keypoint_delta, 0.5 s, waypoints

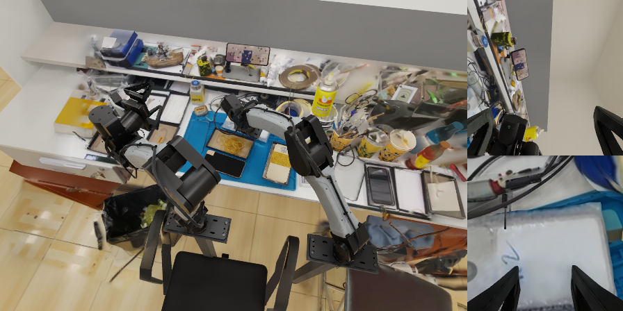R 79 809 631, 27 82 51, 89 -1 -46, 51. L -240 557 551, 45 0 90, -1 -100 1, 97. Camera 838, 0 85 53, 100 0 0

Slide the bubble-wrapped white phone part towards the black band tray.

R492502488492508490500508486 L500500500500495500500505500
